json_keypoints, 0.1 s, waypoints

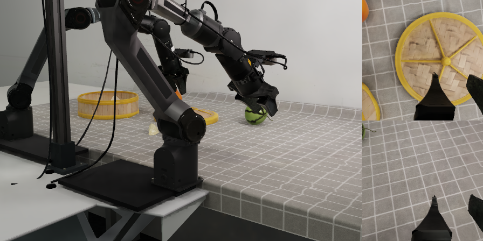R 248 -362 124, 63 -16 -76, -25 -97 0, 45. L 453 71 105, 34 -7 -94, -19 -98 0, 43. Camera -721 -872 336, 76 61 -22, 62 -78 0
{"right": {"points": [173.2, -342.6, 215.5, 256.7, -330.5, 124.2, 240.3, -393.5, 124.0]}, "left": {"points": [411.7, 79.0, 217.3, 447.1, 39.7, 105.0, 459.1, 101.6, 104.9]}}

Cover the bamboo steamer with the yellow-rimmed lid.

{"right": {"points": [173.4, -343.5, 215.8, 257.0, -330.8, 124.5, 240.5, -394.6, 124.3]}, "left": {"points": [428.8, 69.3, 181.6, 465.0, 30.3, 69.7, 476.0, 91.0, 69.1]}}
